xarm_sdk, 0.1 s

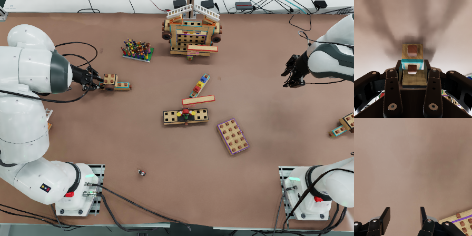R 420 -409 208, 0 16 -99, -100 1 0, 51. L 486 471 35, -2 -72 -70, 100 -1 -2, 37. Camera -49 58 1044, 33 1 -95, 1 -100 -1
right.set_servo_cartesian([419.5, -409.2, 207.8, -179.9, 8.9, -90.3])
right.set_gripper_position(492)
left.set_servo_cartesian([486.3, 470.6, 35.4, -178.8, 45.7, 90.5])
left.set_gripper_position(356)

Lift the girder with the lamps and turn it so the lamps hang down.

right.set_servo_cartesian([420.1, -406.6, 207.3, -179.9, 9.0, -90.1])
right.set_gripper_position(490)
left.set_servo_cartesian([484.2, 471.3, 38.8, -178.7, 45.9, 90.6])
left.set_gripper_position(358)
